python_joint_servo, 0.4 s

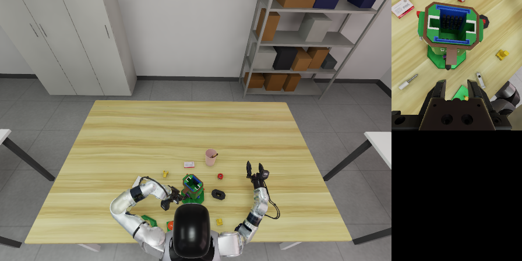R joints -21 -29 -41 -5 39 41 21, 375 -322 262, 100 1 8, -4 94 34, 66. L joints -82 72 -57 -25 29 -62 -49, 226 61 201, 24 -39 -89, -65 -74 15, 32. Camera -130 5 1116, 65 -2 -76, 0 -100 3
right.servo_j([-0.375, -0.501, -0.712, -0.089, 0.674, 0.723, 0.364])
right.gripper.move(0.066)
left.servo_j([-1.425, 1.248, -0.991, -0.434, 0.499, -1.080, -0.861])
left.gripper.move(0.032)

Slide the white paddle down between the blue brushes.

left.servo_j([-1.272, 1.391, -1.027, -0.277, 0.171, -1.157, -0.627])
left.gripper.move(0.044)
